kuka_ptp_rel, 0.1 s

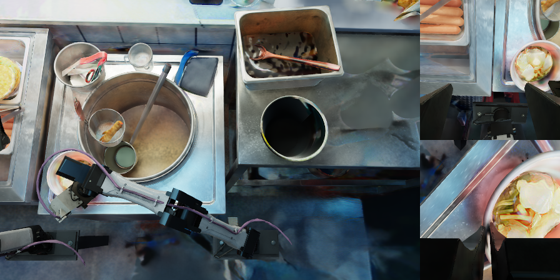R joints 69 139 127 -54 -23 -65, 166 194 83, -23 50 -83, 69 69 22, 4. L joints 12 85 111 -87 5 9, 274 391 321, 49 2 -87, 3 -100 -1, 87. Camera 27 -159 1207, 27 -4 -96, 0 -100 5

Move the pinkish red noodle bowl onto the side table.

R: PTP_REL {A1 0.36, A2 -0.53, A3 2.54, A4 -2.98, A5 0.10, A6 0.33}
R: GRIP(0.0)
